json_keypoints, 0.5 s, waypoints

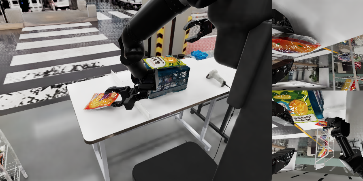R 413 -160 383, 24 91 -34, 7 33 94, 60. L 449 345 59, 64 67 -38, 27 26 93, 71. Camera -361 584 660, 74 -39 -55, -47 -88 1
{"right": {"points": [383.6, -268.8, 423.6, 410.3, -172.9, 345.5, 415.7, -146.4, 421.0]}, "left": {"points": [371.7, 264.4, 104.6, 460.9, 356.7, 101.7, 436.3, 332.5, 17.0]}}

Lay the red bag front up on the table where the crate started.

{"right": {"points": [383.6, -268.6, 423.5, 410.2, -172.8, 344.9, 415.6, -146.0, 421.6]}, "left": {"points": [326.7, 217.5, 118.8, 416.1, 309.2, 107.2, 387.6, 280.3, 24.6]}}
